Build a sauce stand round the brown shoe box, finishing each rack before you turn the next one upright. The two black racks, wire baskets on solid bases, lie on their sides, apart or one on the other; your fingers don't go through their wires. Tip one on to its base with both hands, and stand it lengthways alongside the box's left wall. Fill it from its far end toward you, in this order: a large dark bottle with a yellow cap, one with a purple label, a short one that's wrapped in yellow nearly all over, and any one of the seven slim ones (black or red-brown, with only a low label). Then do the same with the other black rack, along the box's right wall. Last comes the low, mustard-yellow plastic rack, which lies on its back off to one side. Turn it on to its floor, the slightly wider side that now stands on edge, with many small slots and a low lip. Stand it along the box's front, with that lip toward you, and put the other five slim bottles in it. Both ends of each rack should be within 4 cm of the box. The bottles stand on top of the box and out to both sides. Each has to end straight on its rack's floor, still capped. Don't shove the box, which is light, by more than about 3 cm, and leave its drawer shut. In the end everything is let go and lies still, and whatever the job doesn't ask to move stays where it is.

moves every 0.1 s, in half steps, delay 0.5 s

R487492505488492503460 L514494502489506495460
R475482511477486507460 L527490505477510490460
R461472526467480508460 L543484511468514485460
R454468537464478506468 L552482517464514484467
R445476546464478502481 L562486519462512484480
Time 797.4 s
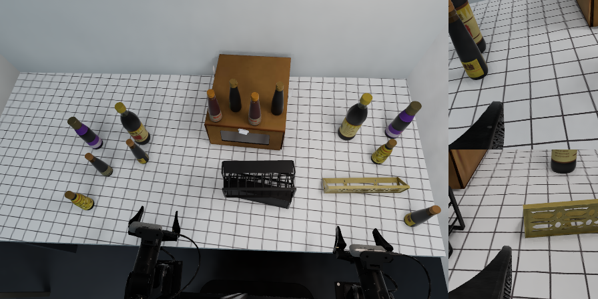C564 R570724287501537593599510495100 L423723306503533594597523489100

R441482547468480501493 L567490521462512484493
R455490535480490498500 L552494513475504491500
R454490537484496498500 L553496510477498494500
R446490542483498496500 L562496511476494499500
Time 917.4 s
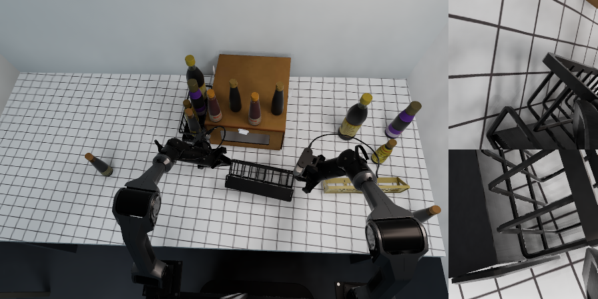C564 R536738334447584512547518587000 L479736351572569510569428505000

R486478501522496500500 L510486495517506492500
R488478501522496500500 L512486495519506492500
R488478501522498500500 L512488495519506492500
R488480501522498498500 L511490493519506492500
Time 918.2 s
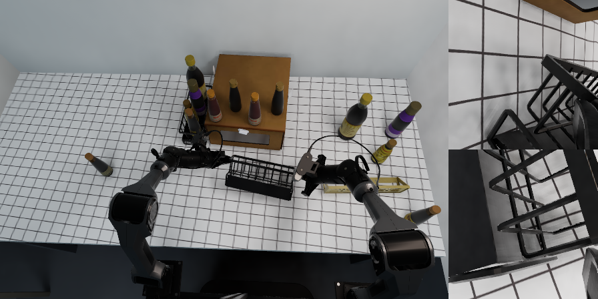C564 R536737335451582529547498588000 L479734352575562523565425491000

R485484492502496504500 L511492487500508498500
R485484492502496504500 L511494487500508498500
R485484492502496504500 L511494487500508496500
R487484491502494504500 L511494487500508496500
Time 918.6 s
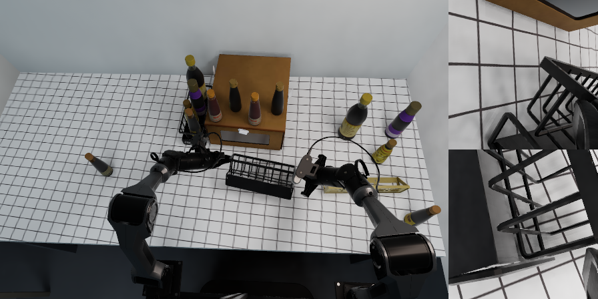C564 R536736336453581535548490587000 L479733353576559527564424486000

R484480482502494504500 L508492477502510498500
R481478470502494502500 L504488465502508498500
R478478462502496504500 L501488458502508496500
R477480458502496504500 L501492456502508496500
R477484458 L501494456502508496500
R475486456502496504500 L501496456500508496500
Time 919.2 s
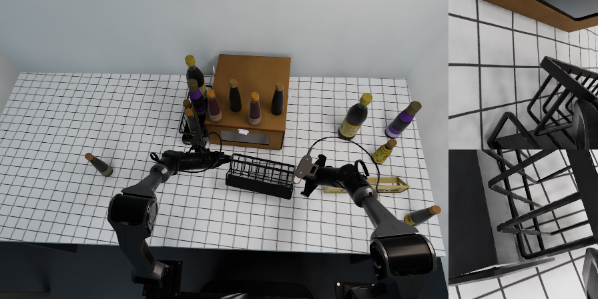C564 R536736336453581535548490587000 L479733353576559528564424486000

R475490456502494504500 L501500456500506496500
R475492456502494504500 L501502456500506496500
R475496456502494504500 L501506456500508496500
R477498456502494502500 L501508456500508496500
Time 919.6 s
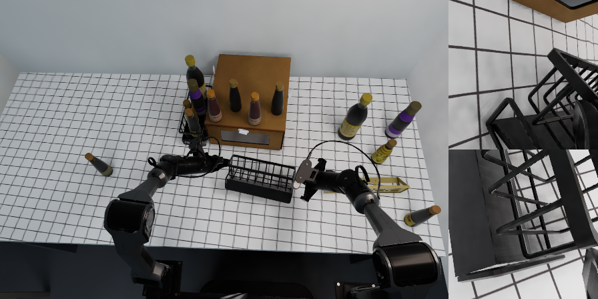C564 R535735332453580536547488587000 L478732348576559528564425485000

R477500458502494502500 L501510456502508496500
R478500460502494504500 L501510456502508496500
R478496464502496504500 L504504461502506496500
R478494468502496504500 L504502465502506496500
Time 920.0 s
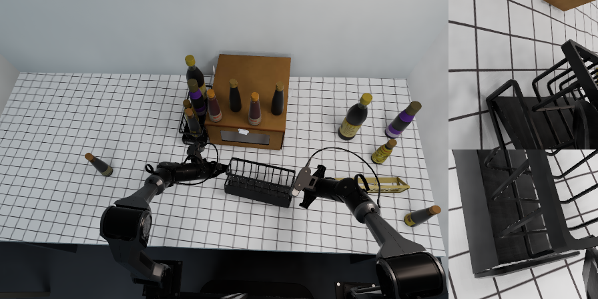C564 R533735326453580537548488587000 L476732343576558529564425484000

R479496470502494504500 L505504467502508496500
R481496474500492504500 L505504473502508496500
R481498474500492504500 L505506473500508496500
R479500472498492504500 L505508471500508496500
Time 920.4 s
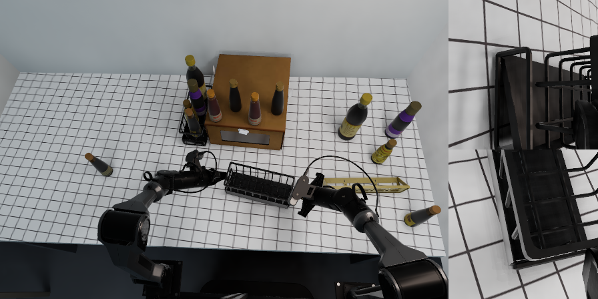C564 R532737321454580538548487587000 L475734337576559528564425484000

R478502468498492504500 L505510469500510496500
R478502468498490504500 L505510469500510498500
R481502470498490504500 L507508471498510498500
R481498476498490504500 L507506475498508498500
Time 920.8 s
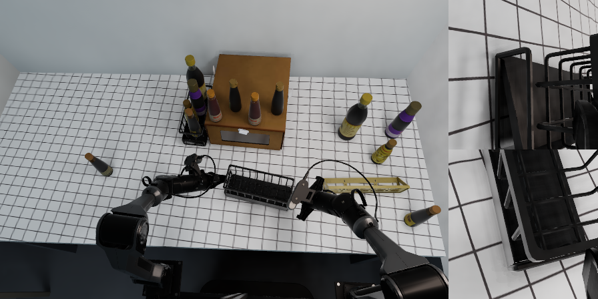C564 R531737319455580540549485586000 L474735335576558530564425483000

R482496480498490504500 L508504479498508498500
R482494480498490504500 L508504481498508498500
R482494482498490504500 L508504481498510498500
R482496482498490504500 L508504481498510498500
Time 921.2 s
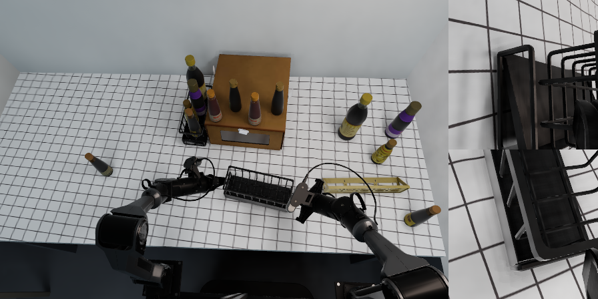C564 R531738317455580541550484585000 L474736333576557530563425483000

R482494482498490504500 L508504481498510498500
R482494482498490504500 L508504481498510498500
R498494482498490504524 L495502490498510498500
R514492484498490504524 L482502500498508498500
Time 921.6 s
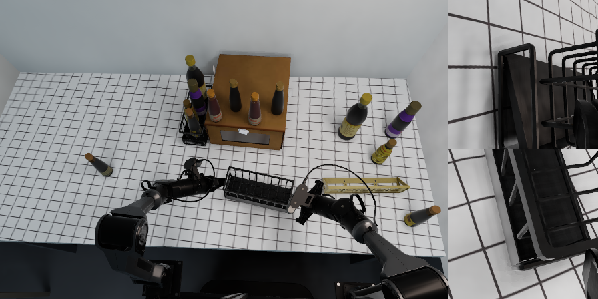C564 R531738317455580541550484585000 L474736333576557530563425483000

R528486481497490506517 L468494505498508498500
R538480476496492504500 L455490513
R536472482498492502500 L443484516
R531466487496490500500 L435480517501498508500
R505458506492488501500 L428472508504498520500
